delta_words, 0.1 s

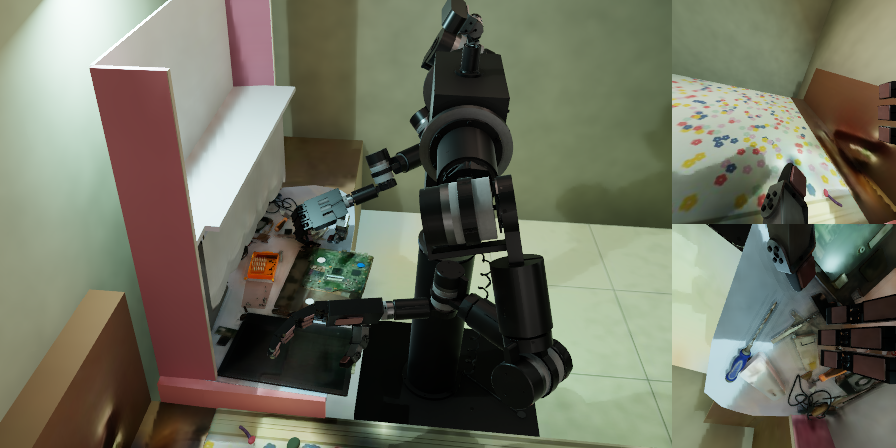R -50 1328 1855, -20 84 -50, -79 15 59, 61, tips -26 90 163, -11 149 175, -28 176 156, -25 196 129. L -8 1139 1069, -53 84 6, 64 36 68, 122, tips -34 -91 164, 70 -223 214, 66 -250 188, 62 -267 155. Camera 1361, 0 56 83, 100 0 0

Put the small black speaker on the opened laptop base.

R right 6 tipaway 0 close 1t500500500i500500500m500500500r500500500 Lt500500500i500500500m499500500r500500500
